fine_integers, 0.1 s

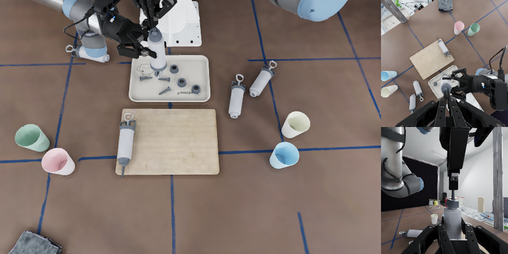R 377 -29 273, 58 81 2, 81 -58 1, 44. L 377 -34 370, 0 0 -100, -58 -81 0, 6. Camera 861 11 809, -41 6 -91, 6 100 4
37747,-2934,27340,-16301,-8442,-16716,4416,37733,-3386,36956,-29883,9625,43,560

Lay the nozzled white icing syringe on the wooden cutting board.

37750,-2934,27322,-16289,-8444,-16727,378,37161,-3075,36846,-29881,9616,35,39
